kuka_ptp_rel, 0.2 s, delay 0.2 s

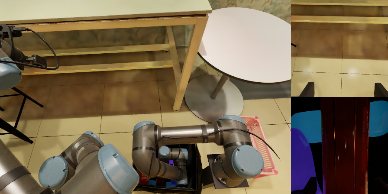R joints -4 -191 -114 33 102 -80, 94 -105 124, -23 0 -97, 24 97 -6, 87. L joints -45 -54 -110 -86 73 40, 371 453 1035, 46 2 -89, 3 -100 0, 87. Camera -123 15 1548, 53 -1 -85, -5 -100 -2

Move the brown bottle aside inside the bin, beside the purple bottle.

R: PTP_REL {A1 0.07, A2 0.21, A3 -0.30, A4 0.11, A5 0.00, A6 0.08}
R: GRIP(87.6)
